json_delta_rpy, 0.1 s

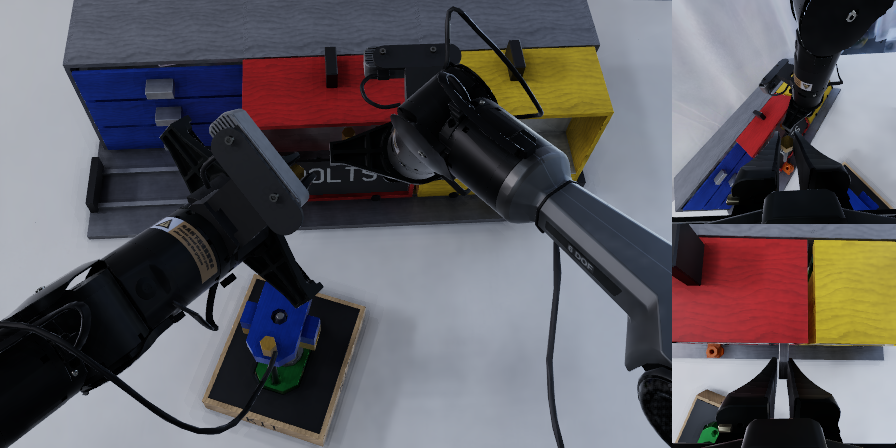R 410 -53 136, 43 3 -90, 7 -100 0, 10. L 309 54 263, 76 -51 -40, -65 -62 -44, 13. Camera -9 17 755, 48 0 -88, 1 -100 0

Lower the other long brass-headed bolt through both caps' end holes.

{"right": {"position": {"x": 0.5, "y": -0.1, "z": -3.0}, "rotation": {"roll": -0.4, "pitch": 0.1, "yaw": 0.3}, "grip": 0.27}, "left": {"position": {"x": -2.4, "y": 0.3, "z": 0.1}, "rotation": {"roll": -0.1, "pitch": 1.3, "yaw": 0.0}, "grip": 0.00}}
